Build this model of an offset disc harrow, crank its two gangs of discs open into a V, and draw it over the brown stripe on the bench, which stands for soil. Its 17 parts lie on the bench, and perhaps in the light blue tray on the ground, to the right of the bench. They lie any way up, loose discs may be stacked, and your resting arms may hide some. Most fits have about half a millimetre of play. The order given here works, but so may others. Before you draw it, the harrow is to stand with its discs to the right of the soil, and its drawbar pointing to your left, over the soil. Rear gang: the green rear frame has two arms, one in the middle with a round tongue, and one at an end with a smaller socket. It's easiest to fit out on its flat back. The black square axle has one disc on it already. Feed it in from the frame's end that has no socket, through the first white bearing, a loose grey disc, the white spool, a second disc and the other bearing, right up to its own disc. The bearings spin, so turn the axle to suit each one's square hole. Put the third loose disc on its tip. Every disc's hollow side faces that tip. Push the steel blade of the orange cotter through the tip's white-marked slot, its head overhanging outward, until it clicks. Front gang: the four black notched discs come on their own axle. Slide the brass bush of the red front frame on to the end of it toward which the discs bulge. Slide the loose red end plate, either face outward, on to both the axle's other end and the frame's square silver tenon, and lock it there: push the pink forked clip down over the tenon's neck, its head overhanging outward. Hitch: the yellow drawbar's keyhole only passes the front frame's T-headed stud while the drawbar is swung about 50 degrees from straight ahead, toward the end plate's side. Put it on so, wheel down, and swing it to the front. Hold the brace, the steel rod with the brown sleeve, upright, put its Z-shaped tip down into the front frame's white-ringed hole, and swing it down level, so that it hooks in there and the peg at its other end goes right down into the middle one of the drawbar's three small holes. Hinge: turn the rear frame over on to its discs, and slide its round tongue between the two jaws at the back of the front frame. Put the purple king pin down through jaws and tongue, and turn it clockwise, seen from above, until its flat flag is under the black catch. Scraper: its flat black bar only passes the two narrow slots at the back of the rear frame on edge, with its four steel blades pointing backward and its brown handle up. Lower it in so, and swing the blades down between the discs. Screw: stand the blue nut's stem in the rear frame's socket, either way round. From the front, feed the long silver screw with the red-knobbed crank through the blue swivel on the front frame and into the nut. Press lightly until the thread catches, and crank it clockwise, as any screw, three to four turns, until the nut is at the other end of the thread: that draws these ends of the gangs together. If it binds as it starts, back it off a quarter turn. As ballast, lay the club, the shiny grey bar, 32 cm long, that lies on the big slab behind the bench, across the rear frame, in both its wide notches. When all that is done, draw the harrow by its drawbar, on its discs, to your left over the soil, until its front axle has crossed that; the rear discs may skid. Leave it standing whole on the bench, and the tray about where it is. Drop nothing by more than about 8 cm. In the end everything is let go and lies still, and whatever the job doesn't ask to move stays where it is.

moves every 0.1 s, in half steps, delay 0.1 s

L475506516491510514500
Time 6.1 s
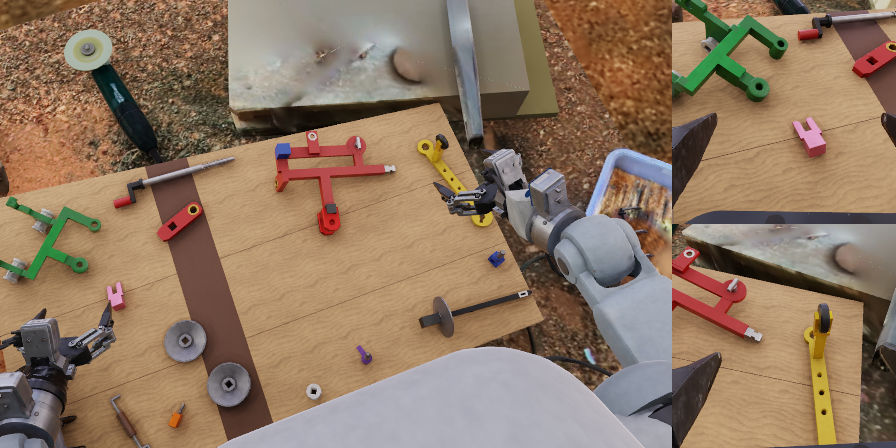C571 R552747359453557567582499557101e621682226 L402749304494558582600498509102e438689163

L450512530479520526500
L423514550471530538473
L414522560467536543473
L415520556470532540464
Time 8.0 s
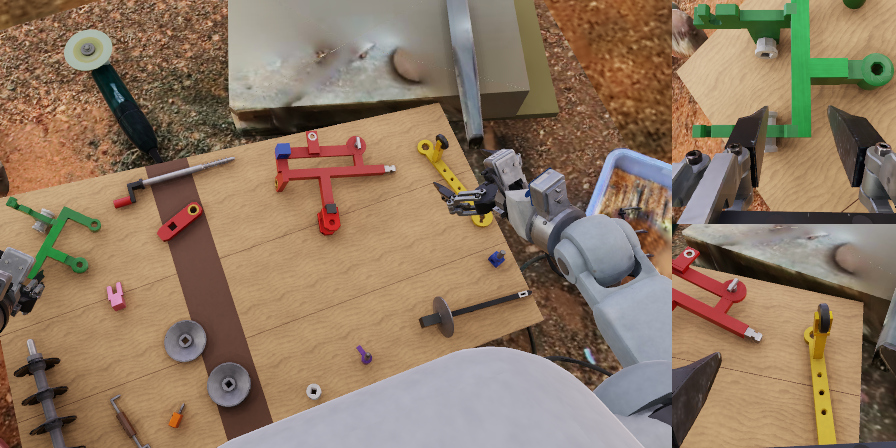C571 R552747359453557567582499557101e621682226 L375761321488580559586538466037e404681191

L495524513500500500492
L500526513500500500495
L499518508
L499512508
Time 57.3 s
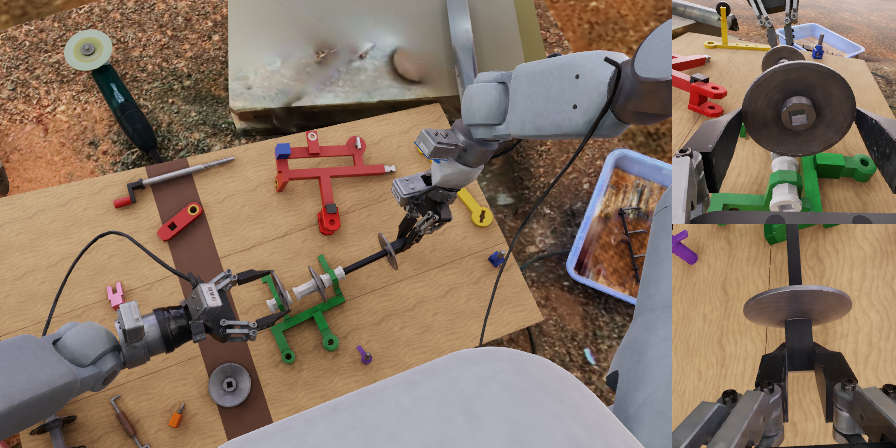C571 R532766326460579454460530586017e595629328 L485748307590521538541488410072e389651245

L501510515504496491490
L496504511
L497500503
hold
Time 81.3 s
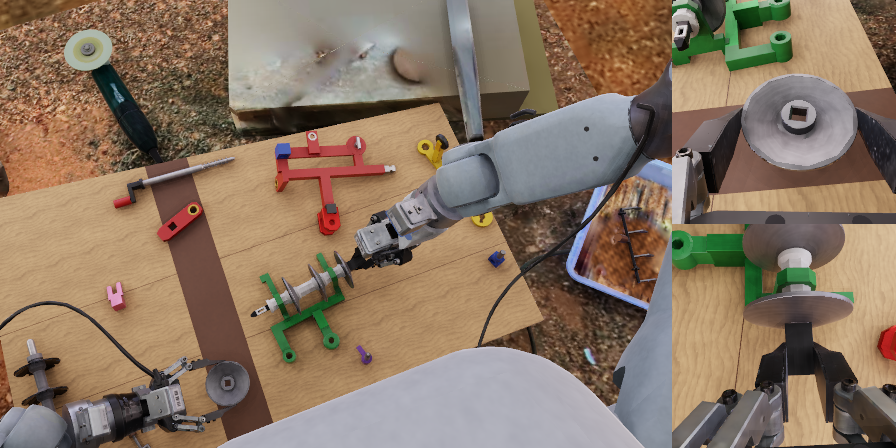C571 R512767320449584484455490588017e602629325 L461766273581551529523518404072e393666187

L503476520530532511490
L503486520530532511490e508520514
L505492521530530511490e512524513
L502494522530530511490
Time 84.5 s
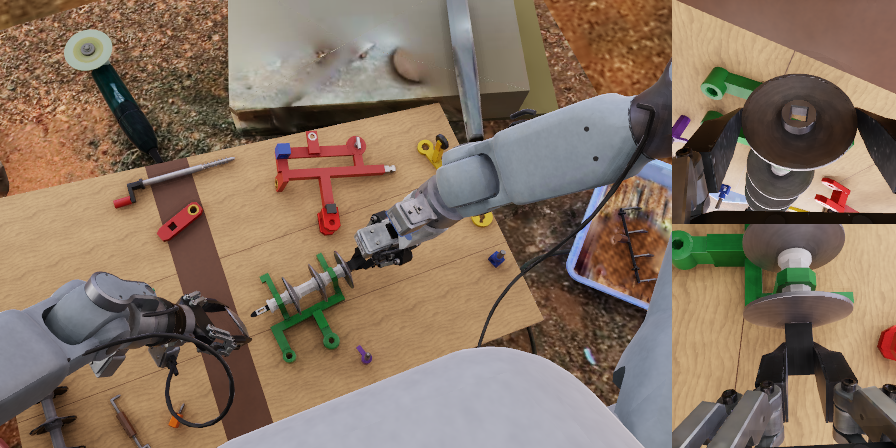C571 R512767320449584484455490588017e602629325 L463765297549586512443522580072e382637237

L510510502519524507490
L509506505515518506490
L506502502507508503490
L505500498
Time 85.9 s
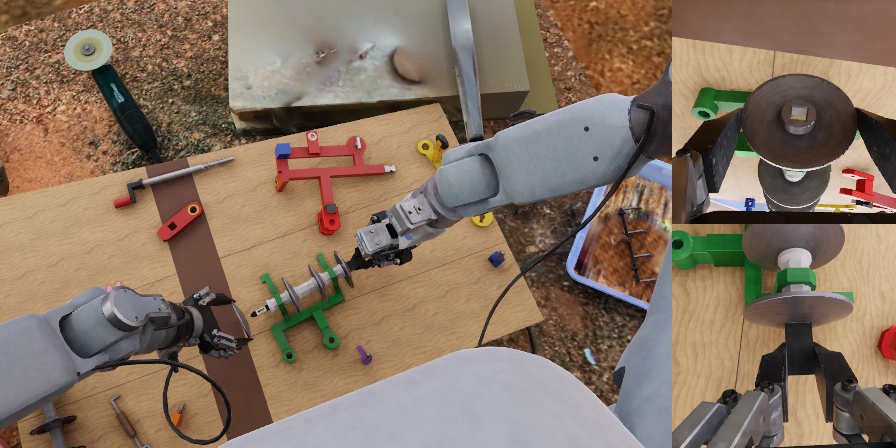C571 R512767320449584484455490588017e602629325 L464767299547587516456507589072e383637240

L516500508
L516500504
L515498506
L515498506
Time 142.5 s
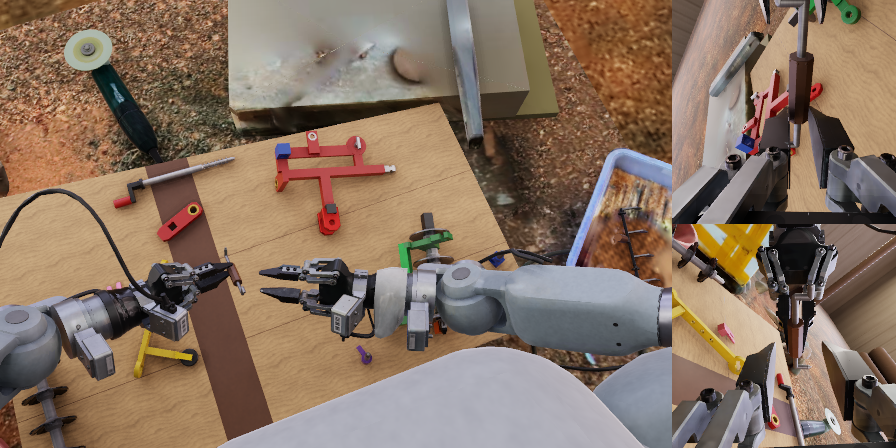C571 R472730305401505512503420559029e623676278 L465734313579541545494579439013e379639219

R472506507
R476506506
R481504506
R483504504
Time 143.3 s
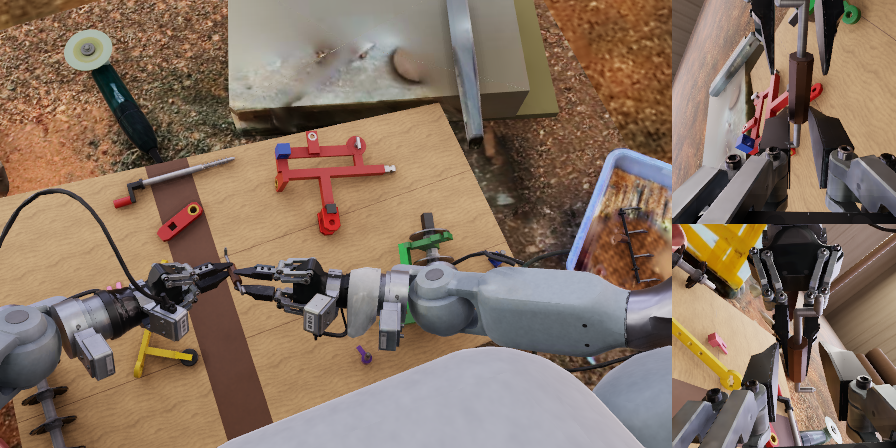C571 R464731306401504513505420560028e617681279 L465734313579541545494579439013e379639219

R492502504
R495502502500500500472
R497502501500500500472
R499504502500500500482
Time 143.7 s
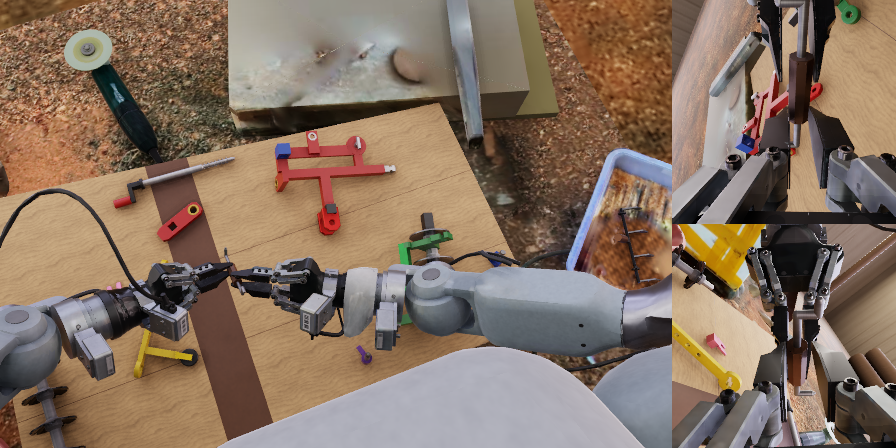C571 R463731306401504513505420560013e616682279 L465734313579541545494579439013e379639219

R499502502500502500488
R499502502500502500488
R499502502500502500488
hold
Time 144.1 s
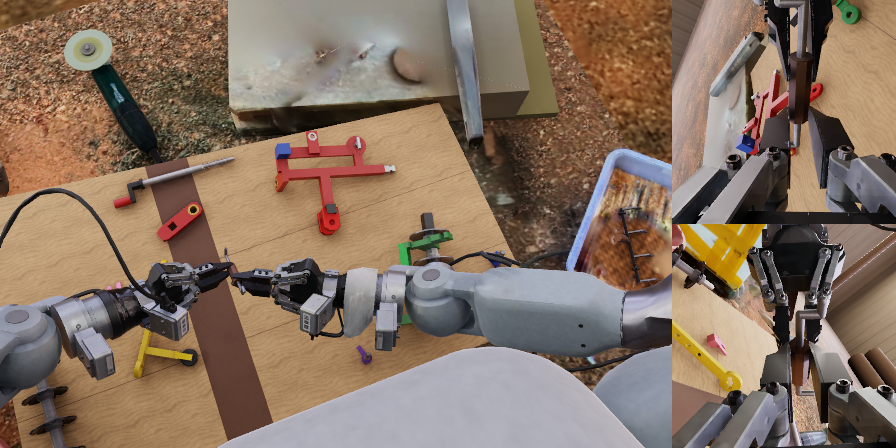C571 R463731306401503513505420560013e616682279 L465734313579541545494579439012e379639219

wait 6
L500500500500500500514
L500500500500500500511
L500500500500500500509
hold
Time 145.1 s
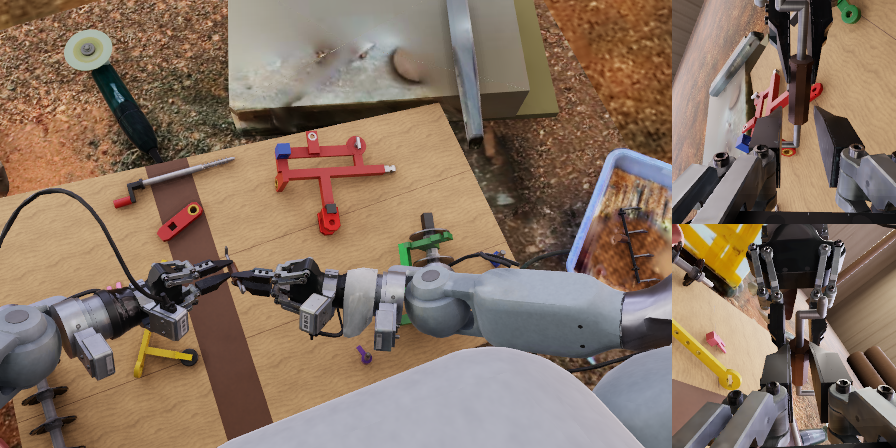C571 R463731306401504514505420560013e616682278 L465734313579541545494579439022e379639219

hold
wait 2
L483492489
L465482478
L452478475
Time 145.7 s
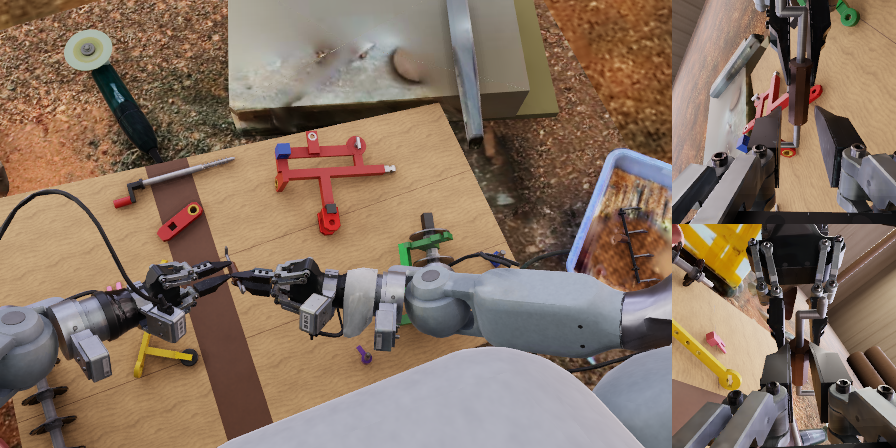C571 R463731306401504514505420560013e616682279 L462733311579541545494579439022e378637216

L454478474
R495514485519486490490 L441478465504504506500
R490530471539474482490 L427478456507508511500
R490540469549470478490 L410496449509510516500
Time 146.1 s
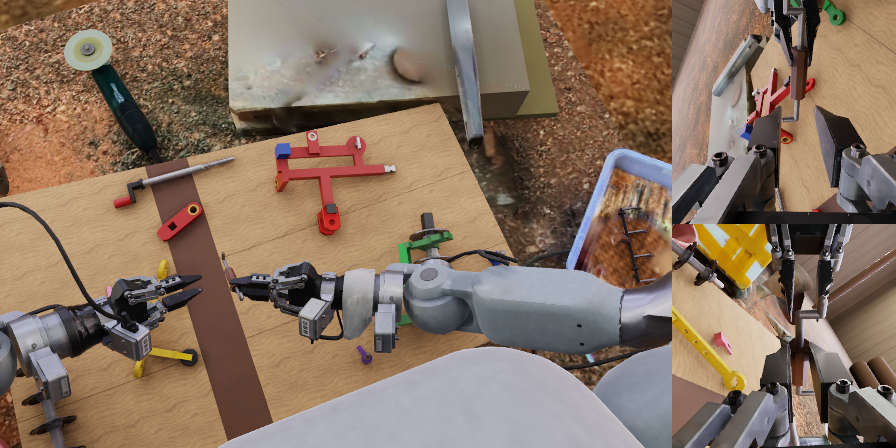C571 R462733303400508505495412548013e615681281 L451728303579543543489580441022e377632208

R492546465552468475490 L398516447510512519500
R490546464554466475490 L389534442508512520507
R487542465556466476490 L380544432508516524507e496436535
R486542463556466476490 L369548428507516526514e498462512
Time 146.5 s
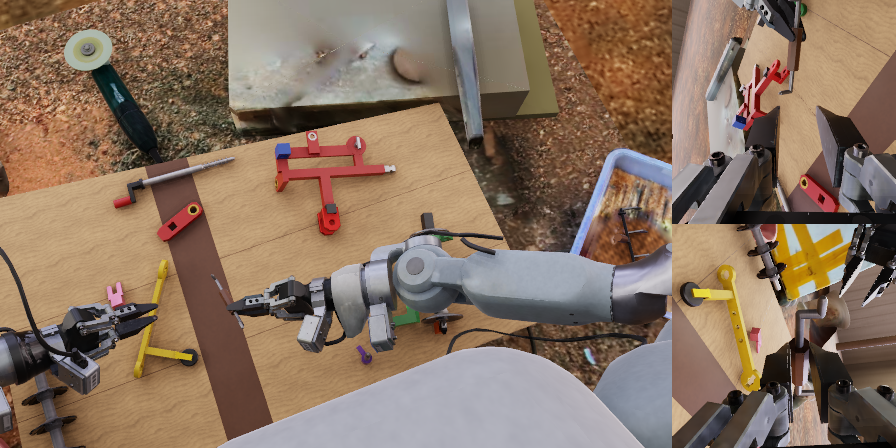C571 R461744295405529488471405506013e612680288 L432733291578549538472582450027e377624206

R484538458554464475490 L378544433506514524510
R484538458554464475490 L386540438508512520515
R484534458556464476490 L386540438509512521511
R485536456556464476490 L387544436509512521515
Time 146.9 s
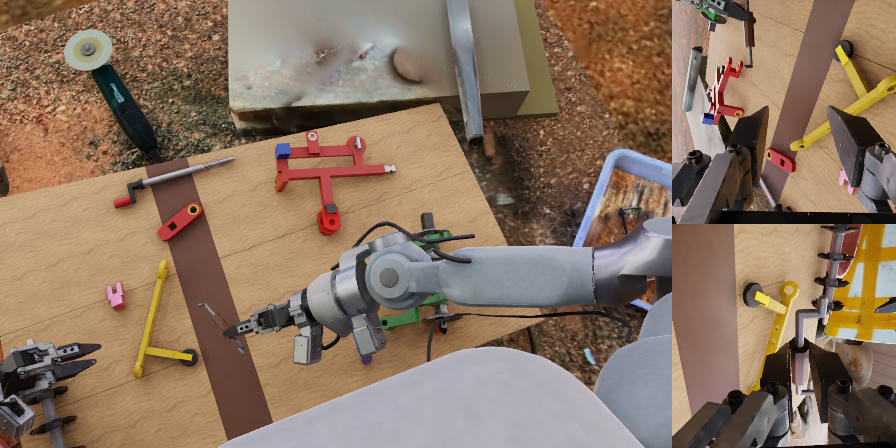C571 R459754288417553482458419459013e605679295 L410741278574559532454580460044e377621207

R483536453553464477490e449514523 L388542435508512520510
R484538451553462477490e438520522 L395550437506512519508
R486540452554464475490 L403554445506512519500
R485536456554464475490 L424558452504510517500
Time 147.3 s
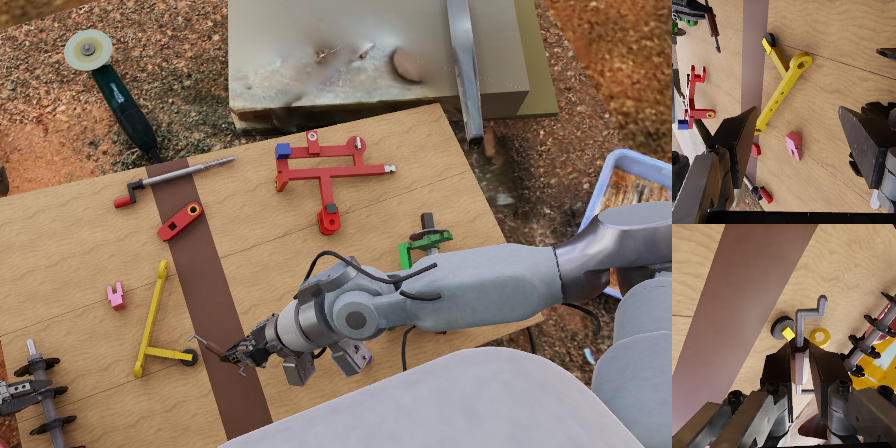C571 R456761282431571486460447425013e595682299 L393748268570565530443576469055e377623209

R485536454551464477490 L440558460502506511500
R488534459546468479490 L462546471502504507500e503530537
R491536460544470480490 L469536480500504506500
R495538474533478485490e417498522 L482520485
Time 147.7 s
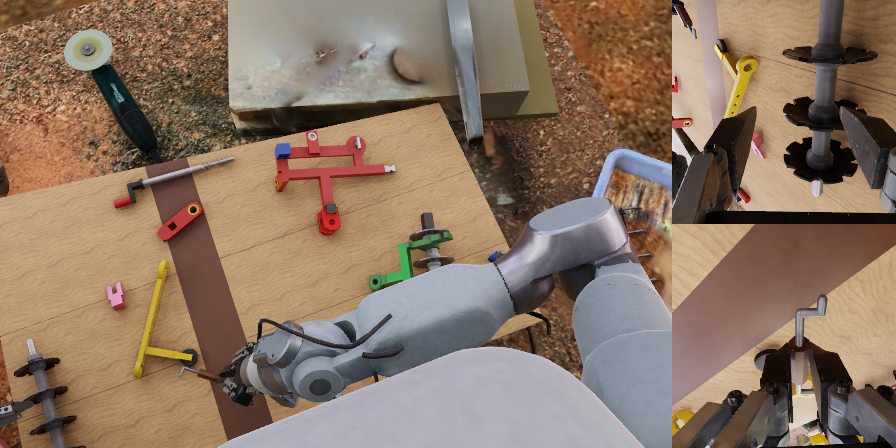C571 R453769273447585503478489403013e577686303 L382758261567569528436572474055e377629216

R496540482521484489490e429490525 L491508495
R502540501514492492490 L497502497
R504538501505498498490
R503526503
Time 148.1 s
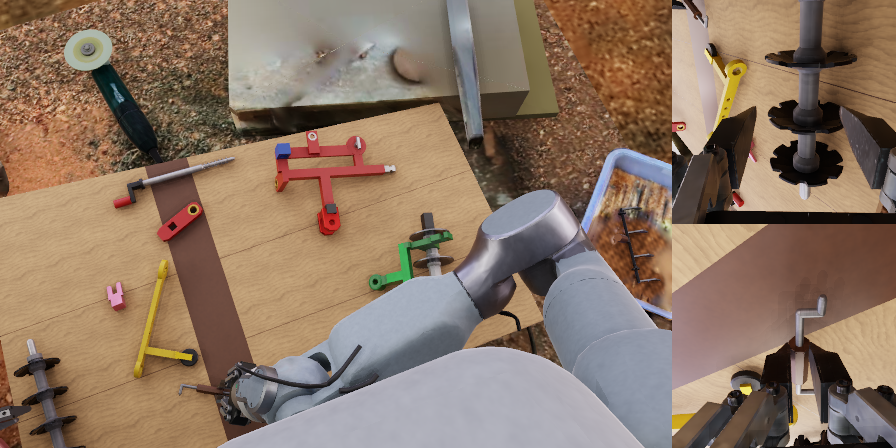C571 R452774271451587507484499401013e567686305 L382759261566570528435572474055e377630217

R504518501e482488513
R500508500e484488515
R500504504
R501504503
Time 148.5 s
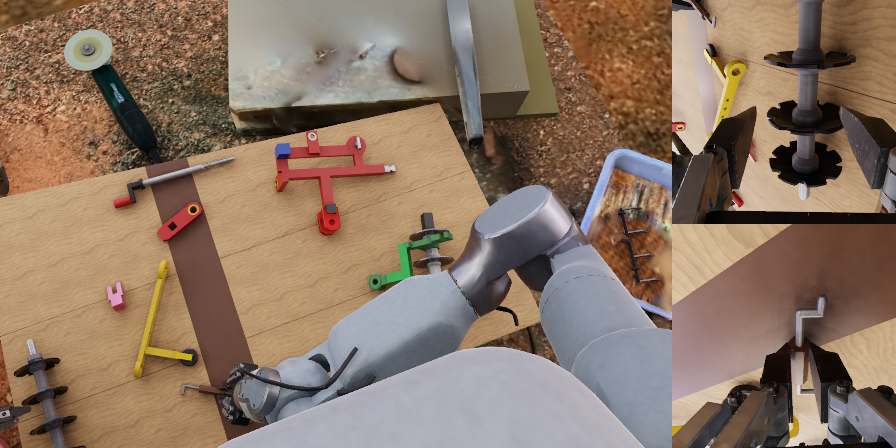C571 R453777270451587507484499401013e566685306 L381759260566570528435572474055e377630217

R501502503
R501502503
R501504503
R501504503
R501502503
R503502503
R503504503
R503504503
R501502503
R501502503
R503504503501500498514
R503504503501500498511
R503502503501500498509
R504504506
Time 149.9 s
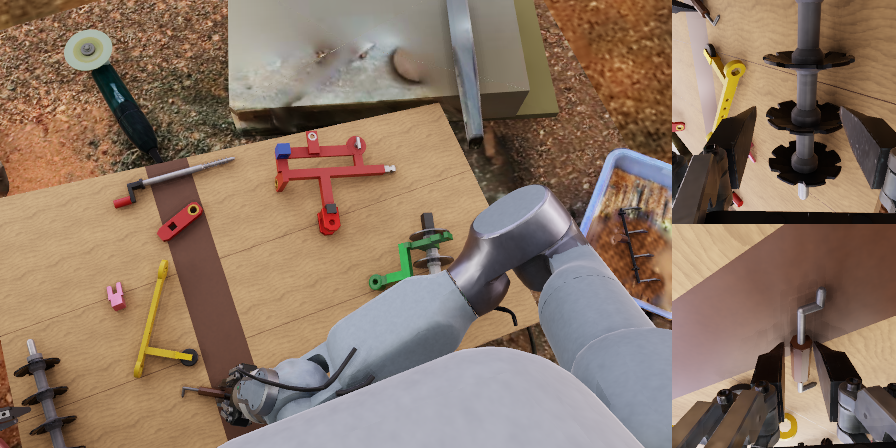C571 R452777270451587507484499401021e565685306 L381759260566570528435572474055e377630217

R502504505
R502504505
R502504505
R511488504 L509518505500498500481
R518476503 L516534508500498500481
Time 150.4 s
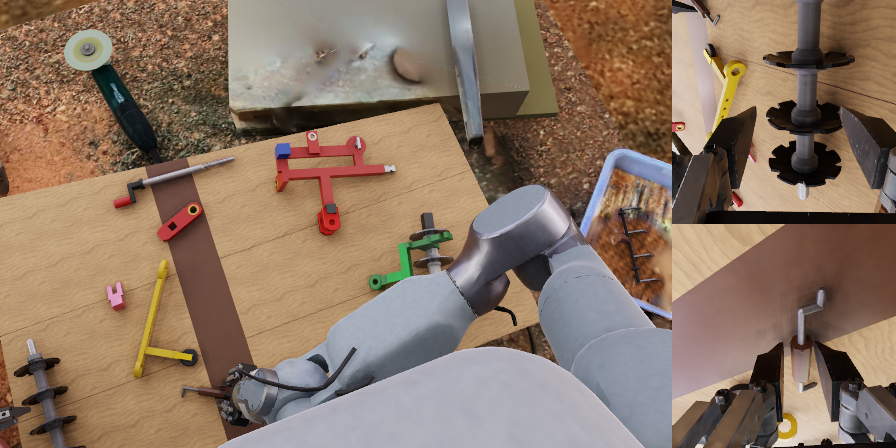C571 R453776270452587508484500401022e566685306 L381760261566570529436572473051e377631218

R513476500 L517528506498502499486
R510476497 L512522509498502499491
R513476499e500478522 L511520511500500500494
R513476499e497476525 L514520509
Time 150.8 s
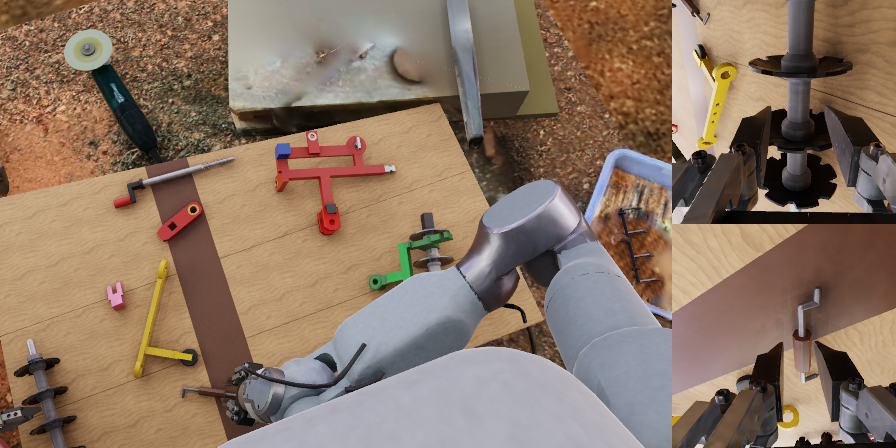C571 R456772270452587507484499401022e568683308 L384766262566570528436572473033e378634220

R508482501 L511514506
R505492498 L510512508
L510512508
L512512509
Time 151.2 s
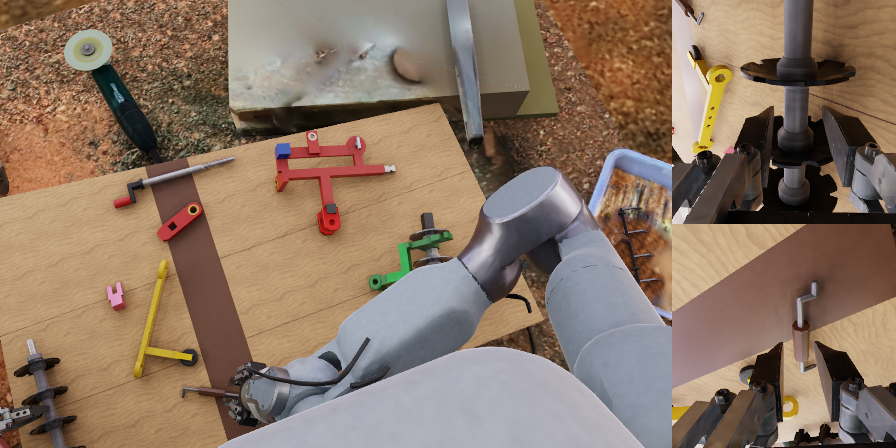C571 R457769270451587508484500401022e567680311 L386768262566569528436572473032e379636222

Re491488512 L510512508
Re489486513 L508506507
L506504507
L508504507
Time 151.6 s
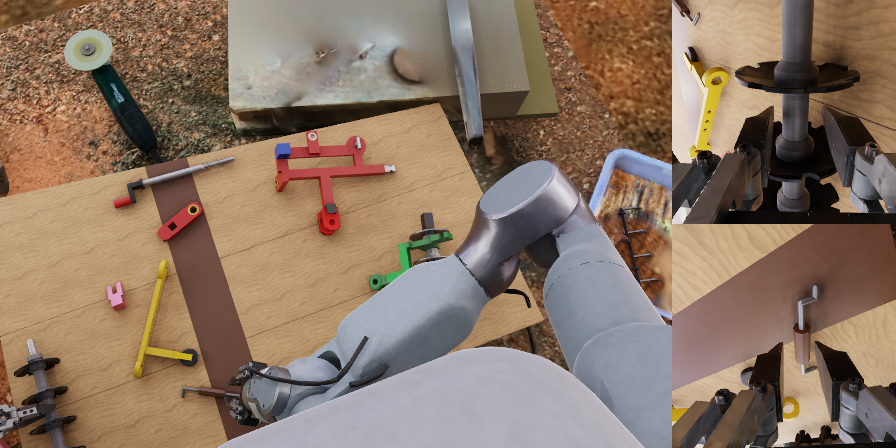C571 R457770270452587508484500401022e566679312 L387770263566570528436572473032e379637222

L506504507500500500468
L506502507500500500468
L504500506500500500479
L503502503500500500484
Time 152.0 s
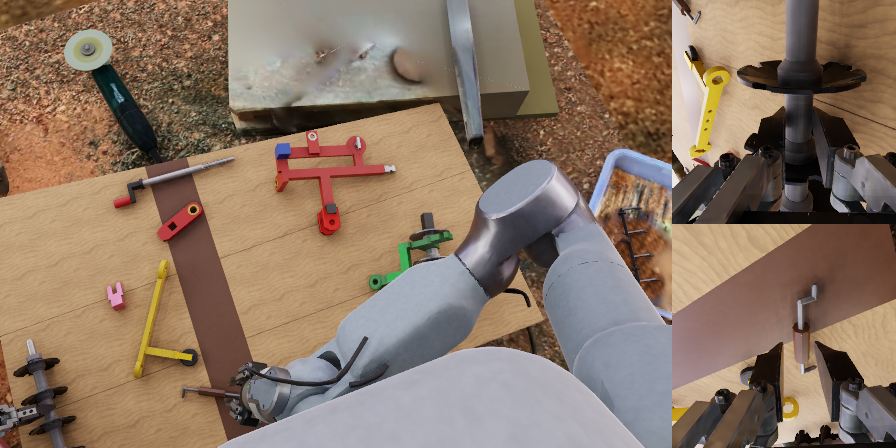C571 R457770270451587508484500401022e567679312 L388770263566569528436572473017e379637222

L503502503500500500484
L503502503500500500484
L503502503
L503502503
L503502503
L503502503
L503502503
L503502503
L503502503
L503502503
L503502503
L503502503
L503502503
L503502503
L503502503
R513490528483518511500 L505480504
R528480555465536519500 L506458507502498501490
R542476582458546521500 L525434524515478499490
R535470577457546523500 L547426539529462498490
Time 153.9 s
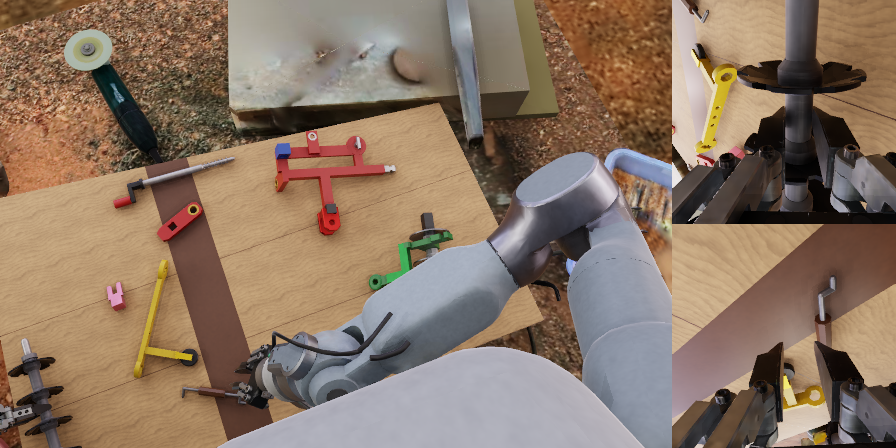C571 R461767277445583502469482407022e579676312 L387765264564570532436571472017e378632217

R538470580457548524500 L578438548533448493490
R539470583455550524500 L591454564533438491490
R543472584455550524500 L597472560526434486490
R540472588455550524500 L595488548519434484490
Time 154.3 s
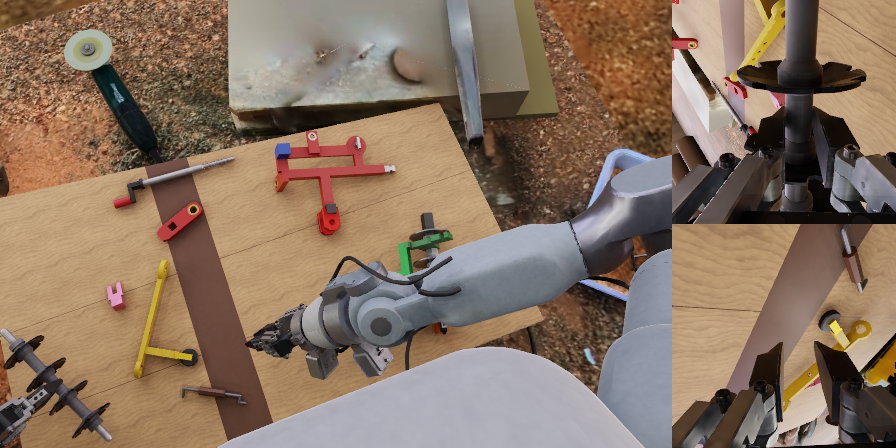C571 R469760294429570497446442439022e604669307 L399755275539557573453580463017e378626196

R545478590455550524500 L594494546511434481490
R543476591457550524500 L596498545507434477490
R547478590456550522500 L598496545500436472490e501560543
R546476588455548524500 L598494545497436469490e507572539
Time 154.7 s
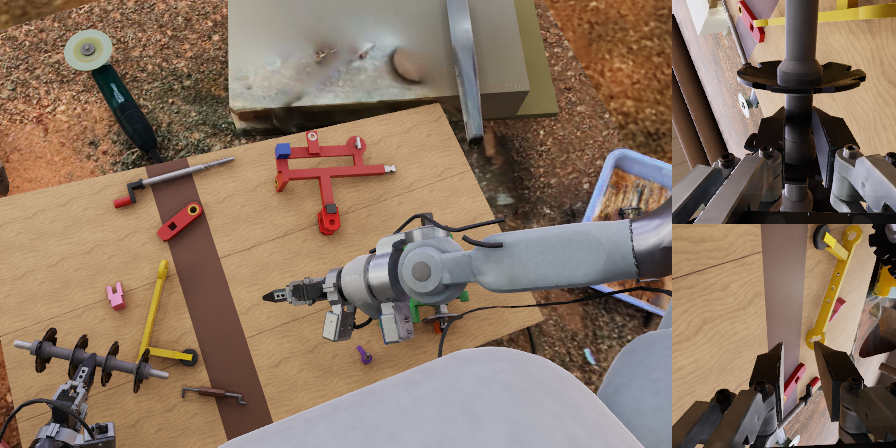C571 R477754310417556503444418484022e617664299 L412756284503550586487586451017e378633201

R546476588457548524500e541492460 L591490549492436465490
R547480586456548522500e534496461 L594490550489442460490
R548478584456548522500 L587486554488446457490
R547474586455548524500 L582486554485446456490
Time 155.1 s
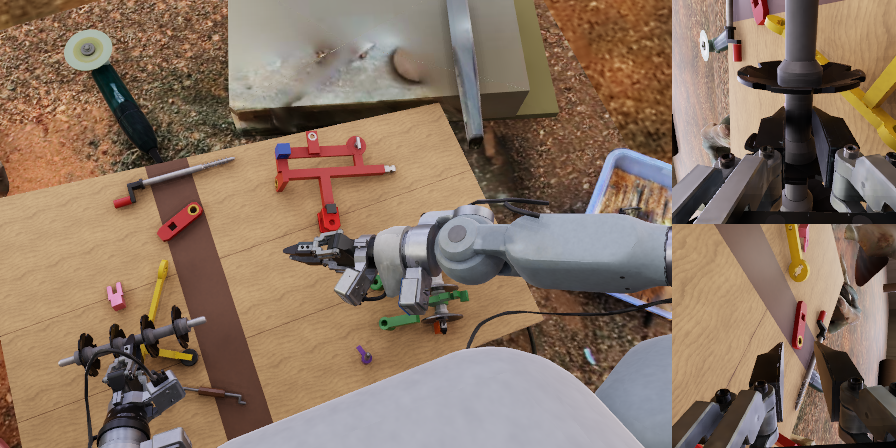C571 R484749324412545515459412525022e623663294 L424757291480560578527580446017e380645208

R546476583455548524500 L576484554483450453490
R545476585456548522500 L573482557486456452490
R546474583455548524500 L565484554482456451490
R546472583457548524500 L564484556481458448490e506504553
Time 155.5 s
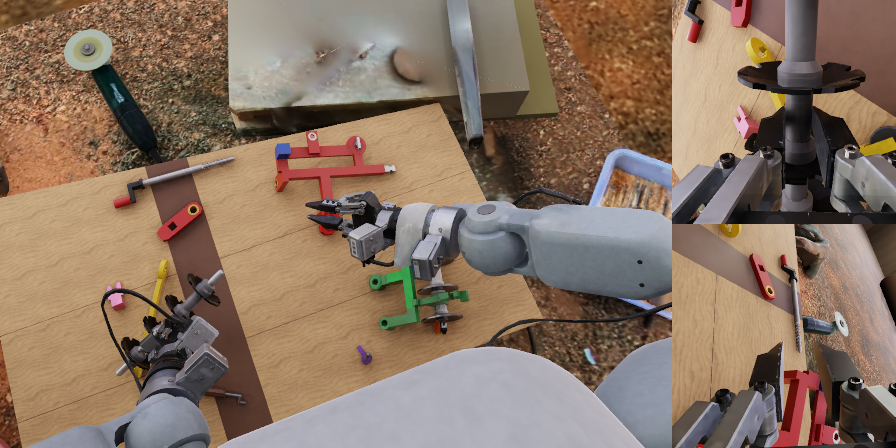C571 R493743342413537534495426568022e628661289 L440758298479581554574550454017e384654217

R542482571459550525500 L560480561482460446490e500490551
R534486562460550526500 L552482562482462446490
R522504538462550528506 L550484561481462444490
R514512526465552532506e489552462 L549486559481462442490
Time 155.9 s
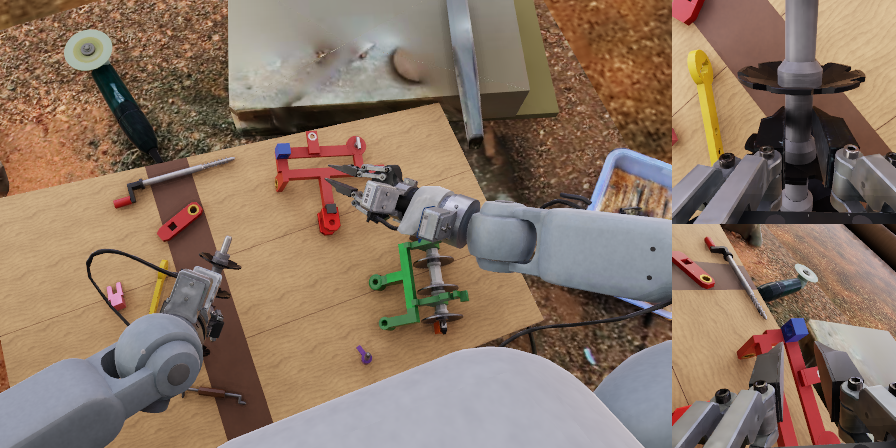C571 R500740354422534552530449580023e629663286 L452757305499593537595513471017e384654224

R505532504466552534508e476570450 L545488557481464442490e497480526
R503540497470554534505 L544492553480466439490e498480529
R500550489470556534513 L538502553481468442490
R499552487470556534511 L537516548481468442490
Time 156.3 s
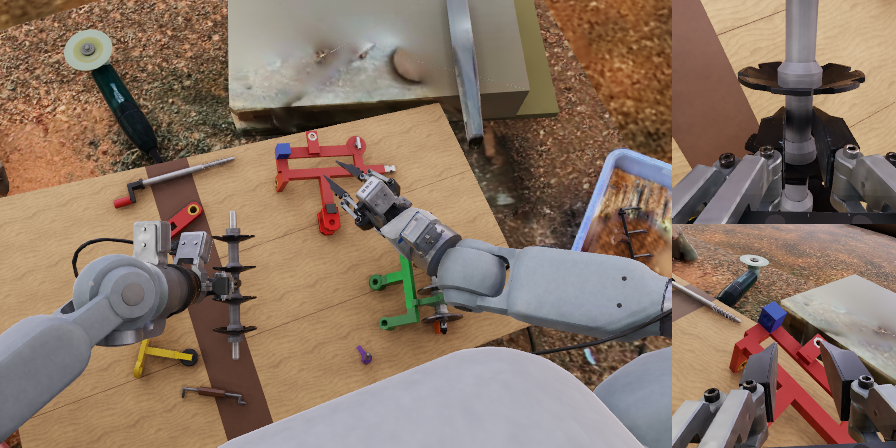C571 R500746356438531572569480569031e623676277 L464755313534591525594466497017e385653228

R499552485473554533517 L536530541482472446490
R502552488473554533512 L530540535483476453490e520528531
R504546491477548528514 L519542529489482466490e519520535
R503540493481542523508e438552443 L509544521493486478490
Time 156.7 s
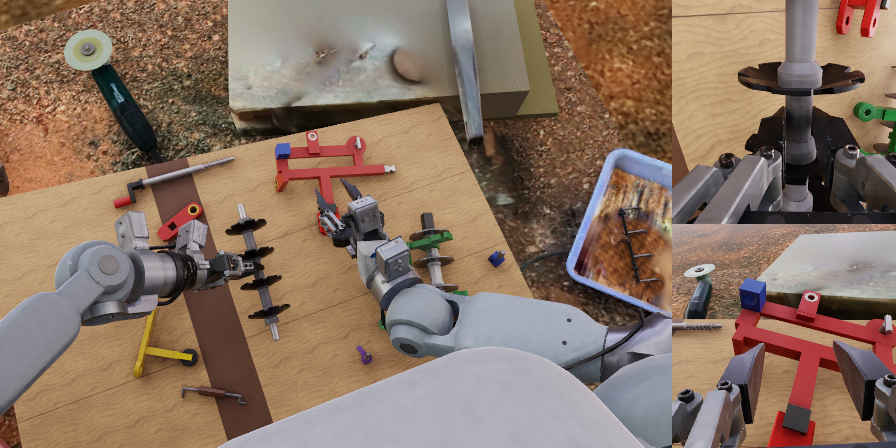C571 R498755353460535585592511539049e610691266 L473761320561576523574435519017e388658232

R506532496485532518505e452538452 L503538514496492488490
R508526495488524515500 L502536505
R511514500493514506500 L500522504e505494526
R506508500498506499500 L502510505e501484526
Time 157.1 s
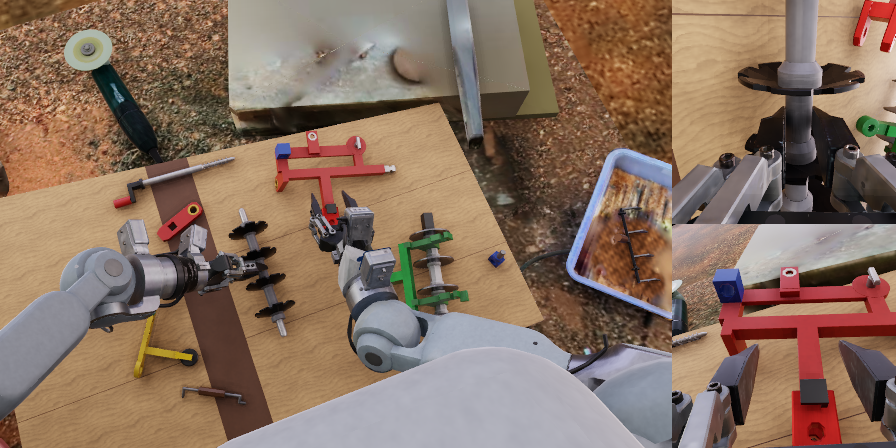C571 R498760352473540588595526517055e601698258 L473769321566571524567430525017e391662236

R507504503 L502500505
R506502502 L500500504
R506502502 L500500504
R506502502 L500500504
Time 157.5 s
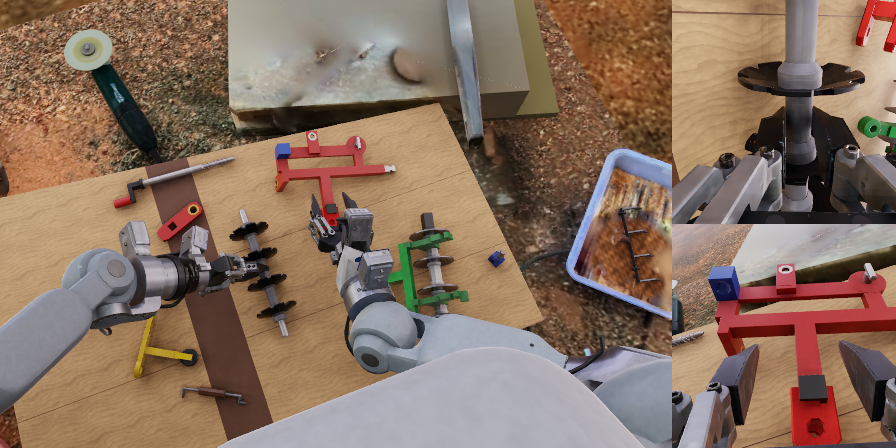C571 R498761352474540588595525517055e600699258 L473769321566571524567430524017e391660239

R506502502 L500500504
R506502502 L500500504
R506502502 L500500504
R504500501
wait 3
L500500500500500500514
L500500500500500500506
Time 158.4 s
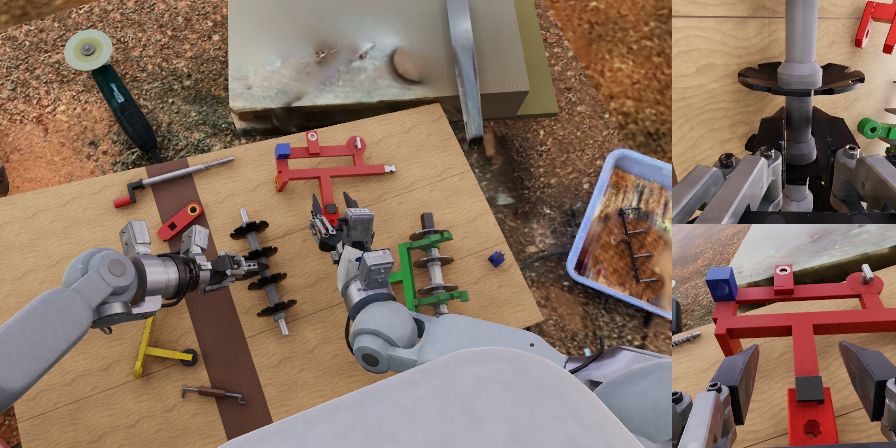C571 R499761352475540588595525516055e600699258 L473769322566571524567430524017e391660239

hold
hold
hold
hold
R497522520499500502473 L503498499500500500507
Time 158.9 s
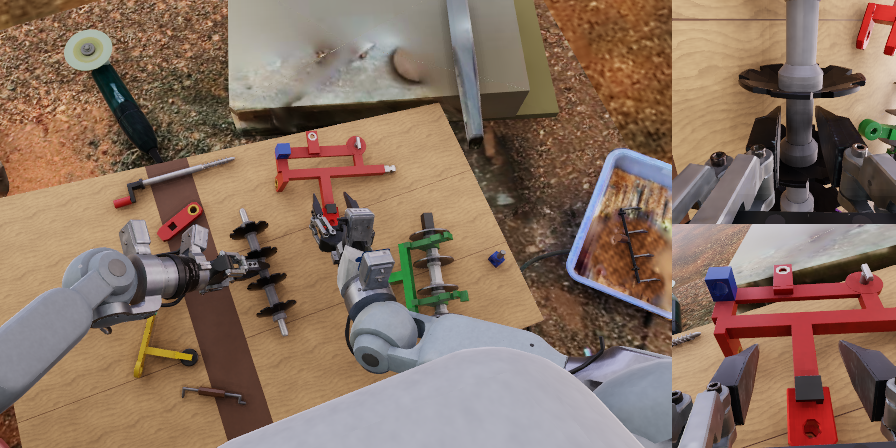C571 R499761352475540588596525516055e599699258 L473769322566572524567430524023e391660239

R492546540499500502473 L503498499500500500507
R493542548501500498479 L502498501500500500519
R494530545501500498493 L499500502500500500516e498482516
R493516530 L486486497500500500511e488468510
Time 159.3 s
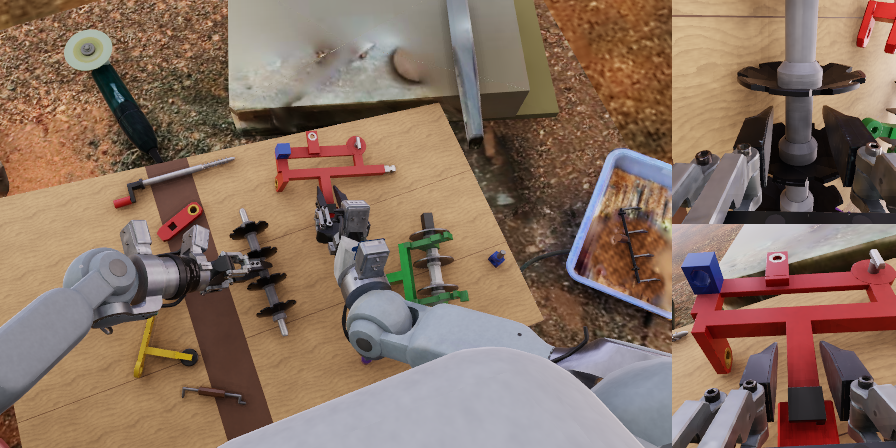C571 R497768360474540588595525517028e596700260 L474769322566572524567430524041e390659239

R498508516 L473474492
R498502506 L481480495
R499500504500500500472 L488480493
R497500501500500500472 L488478491
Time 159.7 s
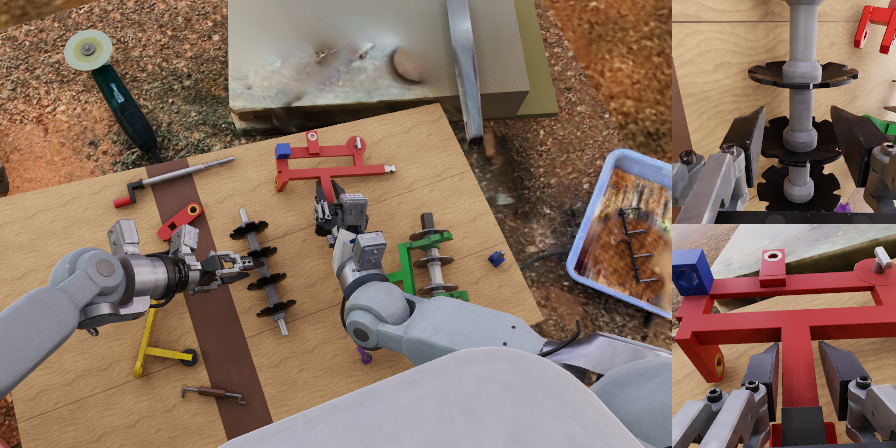C571 R496769362474540588595525517018e594701262 L470766320565572524568431524043e388654239

R499500502500500500482 L481478495e487466501
R499500502500500500483 L493486497e491470512
R499500502500500500483 L491490496
L491488496
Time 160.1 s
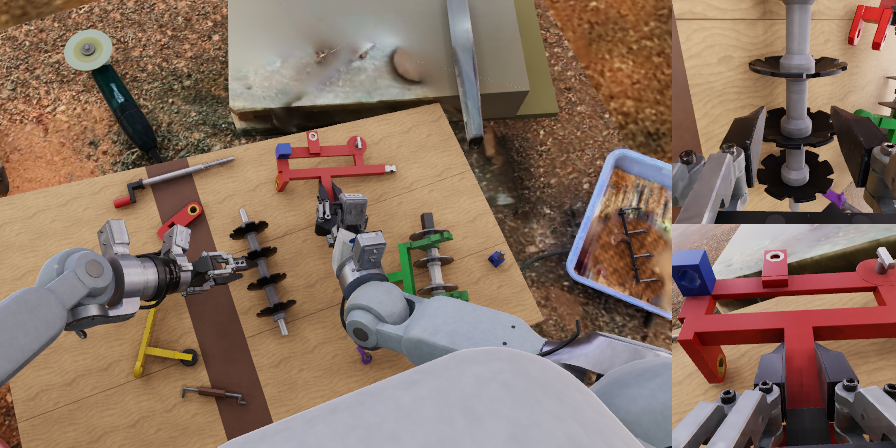C571 R496769362474540588595525517018e594701262 L467763319565572524568431524043e386650239

L489486496
L491486496
L491488496e493474508
L493488497e493470512
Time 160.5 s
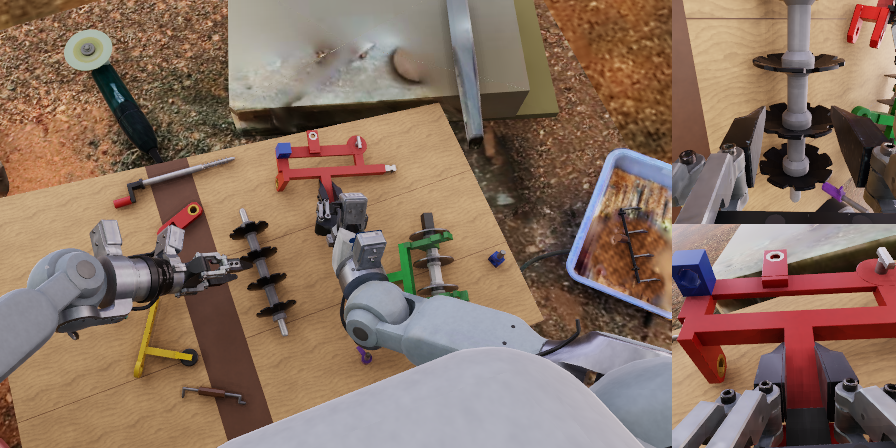C571 R496769362474540588595525517018e594701262 L465760319566572524567430524043e385648238

L494492498
L503496499
hold
hold
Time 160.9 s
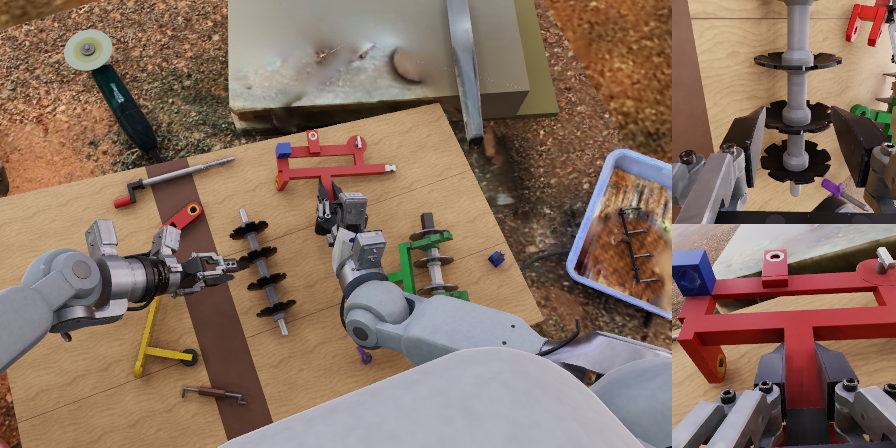C571 R496769362474540588595525517018e595700262 L464760319565572524568430524043e385645239

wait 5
R498478499 L481502510515508506500
R499456497 L461506519529518513500
R495418492502492501490 L439514526542524520500
R490396486504486501490 L430514534550526521500
R485374471506470500490 L425516534552528521500
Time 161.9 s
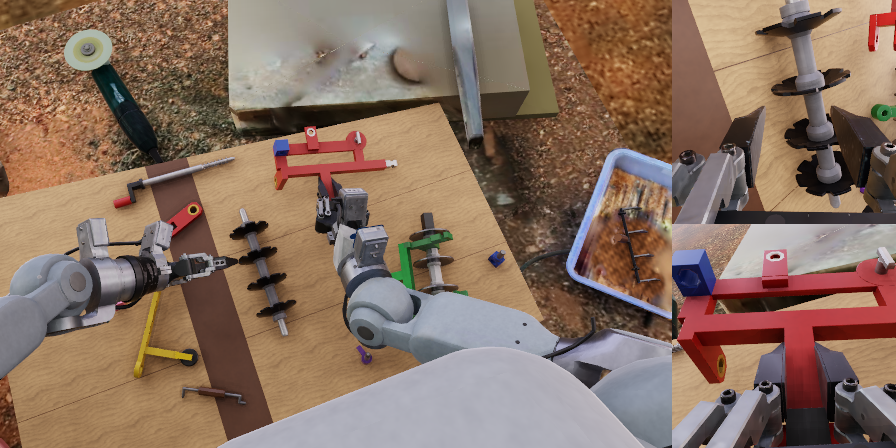C571 R496757360471541587595523521018e602696264 L456761324562570534577437491043e384645238

R477364453507456498490 L422520533551528523500
R472394432508440495490e606420518 L422520533551528523500
R462428418508428495490e596412523 L422520531551530523500
R473468413510426491490 L427520530548528525500
